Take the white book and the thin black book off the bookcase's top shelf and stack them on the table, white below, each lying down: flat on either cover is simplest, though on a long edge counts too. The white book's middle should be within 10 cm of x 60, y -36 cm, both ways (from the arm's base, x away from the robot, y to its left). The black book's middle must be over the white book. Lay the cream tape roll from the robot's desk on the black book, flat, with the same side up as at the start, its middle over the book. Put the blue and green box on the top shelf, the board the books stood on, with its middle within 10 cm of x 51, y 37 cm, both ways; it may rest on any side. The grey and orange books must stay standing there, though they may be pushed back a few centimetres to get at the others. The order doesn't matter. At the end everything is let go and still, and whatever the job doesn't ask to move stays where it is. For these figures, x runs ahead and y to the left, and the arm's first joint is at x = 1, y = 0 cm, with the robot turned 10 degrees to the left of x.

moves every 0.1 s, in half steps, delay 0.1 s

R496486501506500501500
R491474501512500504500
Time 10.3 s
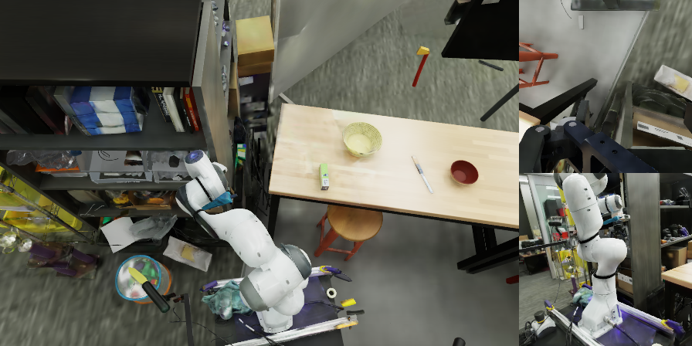C564 R461835375519597485403515480087e512744286

R485454503522500504500
R480438502531500505500
R476418500539502507500
R476406500546502509500
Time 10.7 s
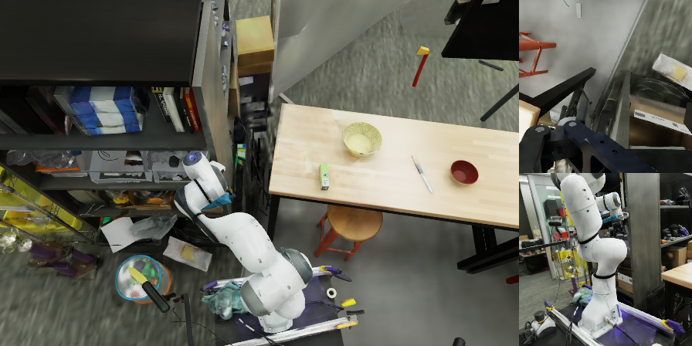C564 R459830377516598493403515481087e513745282

R474396498553502509500
R477392499556502510500
R479394498557502508500
R480396497557502508500
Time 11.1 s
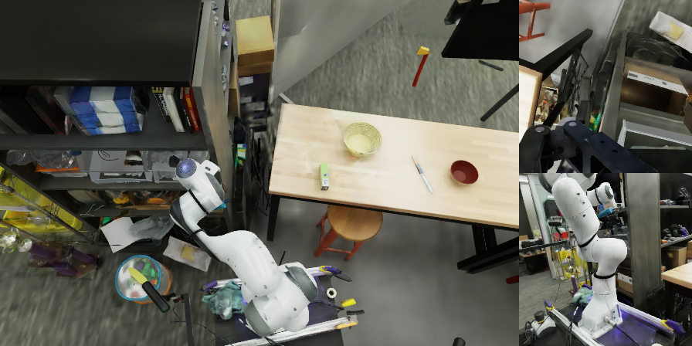C564 R453815378510598516402513484087e516748270

R482398498557504508500
R480398499556504510500
R478398501556504510500
R480398502556502510500
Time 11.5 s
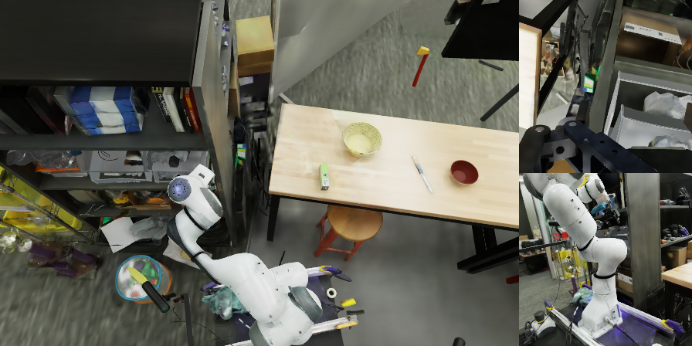C564 R448800379506592539401512488087e519752259

R480398502556502510500
R481398504556504510500
R483396510555504508500
R483396517555506508500
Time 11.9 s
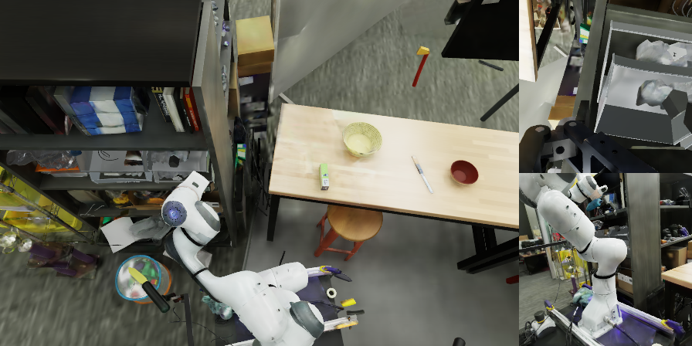C564 R442782379500576565401508490087e520758249

R483398532552506507500
R481400543550506509500
R480400561547504508500
R479398574545504508500
